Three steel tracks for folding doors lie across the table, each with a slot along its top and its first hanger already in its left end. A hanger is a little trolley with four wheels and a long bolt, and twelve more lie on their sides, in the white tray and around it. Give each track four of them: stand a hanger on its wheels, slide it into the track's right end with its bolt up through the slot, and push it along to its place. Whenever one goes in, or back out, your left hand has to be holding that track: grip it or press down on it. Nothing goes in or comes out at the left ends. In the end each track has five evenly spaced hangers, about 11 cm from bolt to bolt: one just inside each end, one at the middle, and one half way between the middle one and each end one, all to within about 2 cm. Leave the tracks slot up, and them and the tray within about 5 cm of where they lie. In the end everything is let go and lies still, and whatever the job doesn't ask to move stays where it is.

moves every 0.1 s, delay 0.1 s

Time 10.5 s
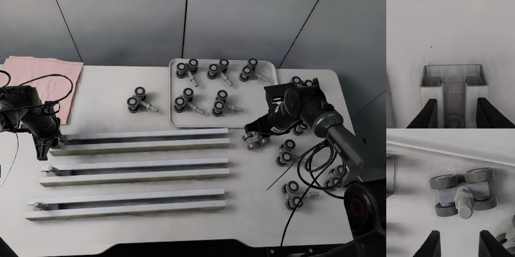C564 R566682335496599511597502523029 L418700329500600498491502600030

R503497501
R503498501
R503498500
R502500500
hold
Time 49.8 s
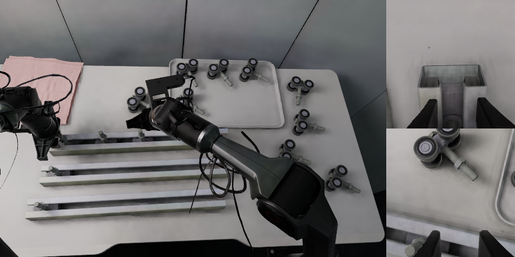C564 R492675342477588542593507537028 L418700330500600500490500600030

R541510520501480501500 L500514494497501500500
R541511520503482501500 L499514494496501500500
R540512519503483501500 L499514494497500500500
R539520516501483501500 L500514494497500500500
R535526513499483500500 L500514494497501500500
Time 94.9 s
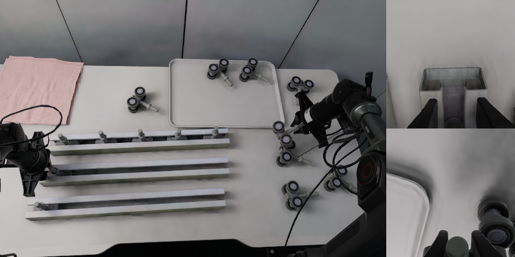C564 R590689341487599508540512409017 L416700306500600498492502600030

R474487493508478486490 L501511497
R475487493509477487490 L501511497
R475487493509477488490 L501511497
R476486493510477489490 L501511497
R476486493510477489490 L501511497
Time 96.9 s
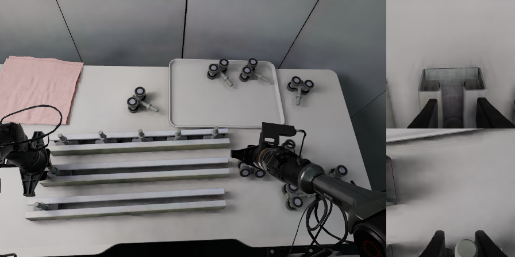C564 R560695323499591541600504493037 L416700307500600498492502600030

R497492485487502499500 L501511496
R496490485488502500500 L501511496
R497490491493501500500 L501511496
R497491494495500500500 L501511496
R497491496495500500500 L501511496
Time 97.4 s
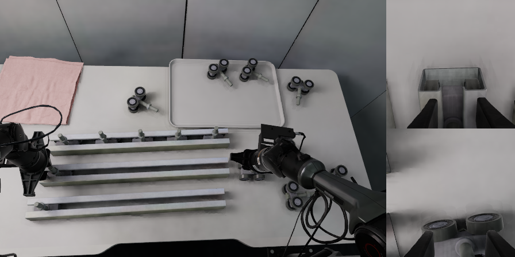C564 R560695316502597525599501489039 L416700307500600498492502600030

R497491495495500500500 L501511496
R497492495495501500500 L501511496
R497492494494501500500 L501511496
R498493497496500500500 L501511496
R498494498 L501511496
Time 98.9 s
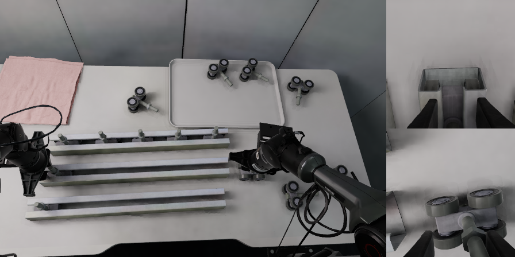C564 R558692313502599514599499487039 L416700307500600498492502600030

L501511497
R502506500501495500491 L501511497
R505512500501490500491 L501511496
R506517499500486500495 L501511496
R508522497500486500500 L501511496
R507521494498491500469 L501511497
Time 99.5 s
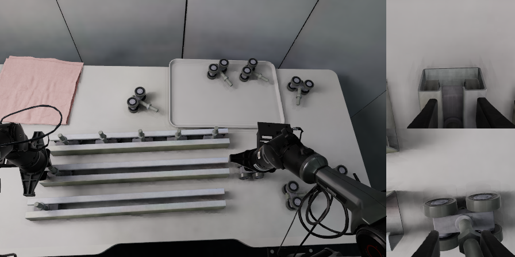C564 R559692315500598518600500502030 L416700307500600498492502600030

R506520491496496499469 L501511496
R504520488494500499485 L501511496
R505520486493501499486 L501511496
R505521485493501499486 L501511496
R505521484493501499486 L501511496
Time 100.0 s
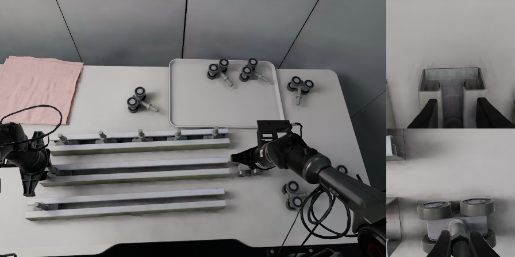C564 R559691317498598521600501506014 L416700307500600498492502600030

R504517485493503499490 L501511496
R502513486493505499490 L501511496
R499512486493510499490 L501511496
R497512486493514499490 L501511496
R496512488493515499487 L501511496
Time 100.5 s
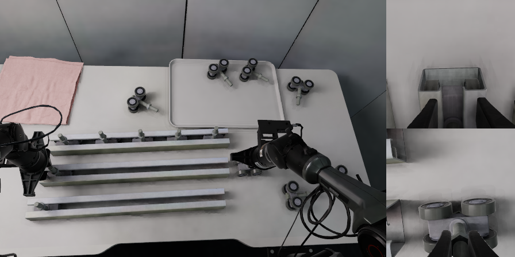C564 R558691317498598521600502498011 L416700307500600498492502600030

R497511489493512499489 L501511496
R497510490494512499489 L501511496
R496510491494512499489 L501511496
R496509492495512499490 L501511496
R498509493495508499490 L501511496
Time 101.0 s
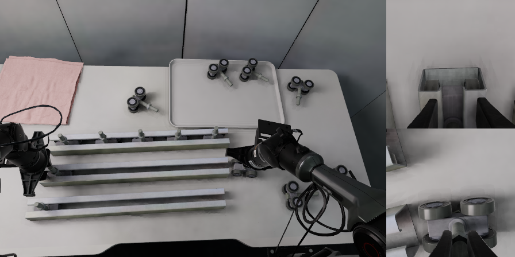C564 R555691316500598519598503481012 L416700307500600498492502600030

R500509493496504499490 L501511496
R501509493496502498490 L501511496
R502509493496501499490 L501511496
R502509493496501499490 L501511496
R502509493496501499490 L501511496
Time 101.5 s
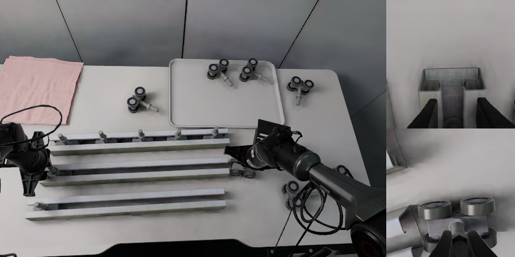C564 R555691316501598518598503479012 L416700307500600498492502600030

R502509493496501499490 L501511496
R502509493496501499490 L501511497
R500496492496499498519 L501511496
R499482491496496498519 L501511496
R497471489497493498513 L501511496
R495461491500491499500 L501511496
R496471495501494500500 L501511496
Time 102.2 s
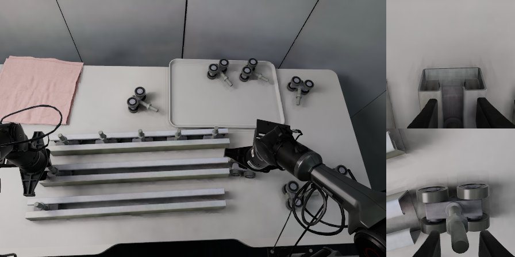C564 R554685312503599514599499485029 L416700307500600498492502600030

R498484497 L501511497
R499494499 L501511496
R499496501 L501511496
R499496502 L501511496
R499496502 L501511496
R499496502 L501511497
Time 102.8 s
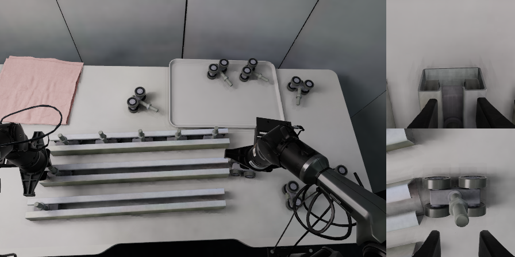C564 R554682311503599514599499488029 L416700307500600498492502600030

R499497501 L501511496
L501511496
L501511496
L501511496
L501511496
R501509503500500500517 L501511496
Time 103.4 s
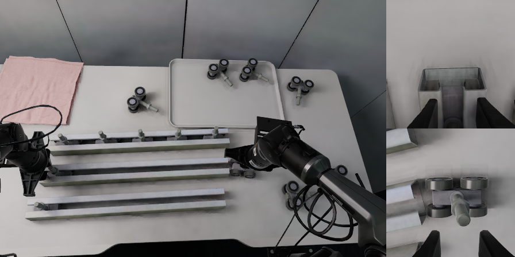C564 R554681312502599514599499488029 L416700307500600498492502600030

R501518507500499499517 L501511496
R502529508500499499507 L501511496
R504537507 L501511496
R504537505 L501511496
R504534504 L501511496
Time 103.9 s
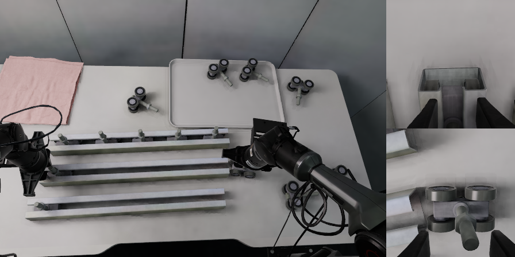C564 R553690314502599515599500489045 L416700307500600498492502600030

R504527502 L501511497
R504521501 L501511496
R504514500499500499460 L501511496
R504510499499500499460 L501511496
R504507499499500499470 L501511496
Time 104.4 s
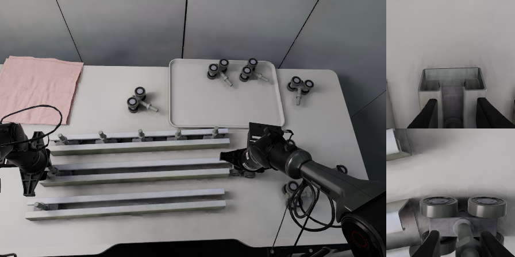C564 R553696315502599515599500490018 L416700307500600498492502600030

R503507498499500499483 L501511496
R503507498499500499482 L501511496
R503507498499500499482 L501511496
R503499498 L501511496
R503492499 L501511496
R504481498 L501511496
R504470498 L501511496
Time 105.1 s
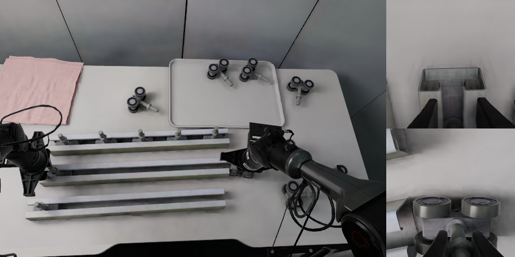C564 R554695314503599513599498490018 L416700307500600498492502600030

R504477500499501501490 L501511496
R505490501 L501511496
R505500500499502501490 L501511496
R505503500499502501490 L501511496
R505504500 L501511497
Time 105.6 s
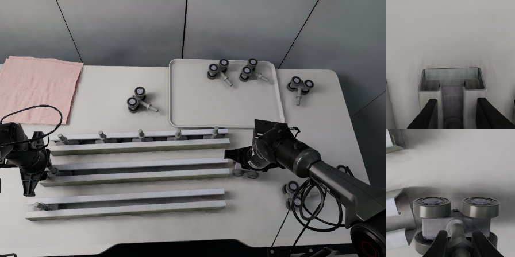C564 R556690313503599511599499488018 L416700307500600498492502600030

R505506499 L501511496
R504507499499500500490 L501511496
R502505501 L501511496
R501504502 L501511496
R501502502 L501511496
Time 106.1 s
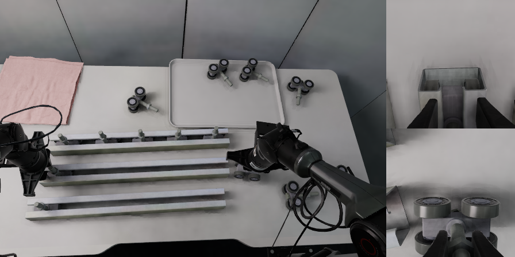C564 R557691312503600509599498488018 L416700307500600498492502600030

R501501502 L501511496
R501501502 L501511497
R501501502 L501511496
R500501502 L501511496
L501511496
L501511496
L501511496
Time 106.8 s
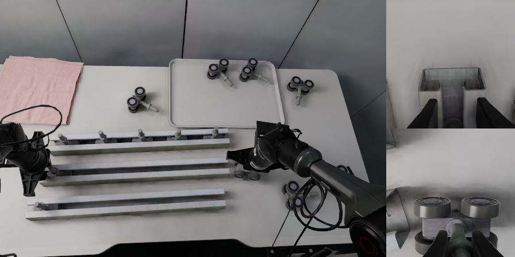C564 R557692313503600509599499488018 L416700307500600498492502600030

L501511496
R498502500500503500507 L501511496
R496504501501505500500 L501511496
R496504501501505500500 L501511496
R495504501502505500500 L501511496
R494505501502505500500 L501511496
R495504501502504499500 L501511496
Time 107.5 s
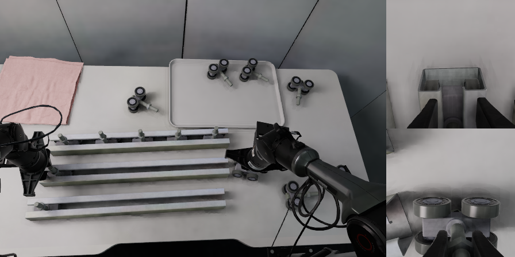C564 R556694313503599510598499481018 L416700307500600498492502600030

R494503501502504499500 L501511496
R493503501502503499500 L501511496
R492502501 L501511496
R491501500 L501511496
R493499500 L501511497
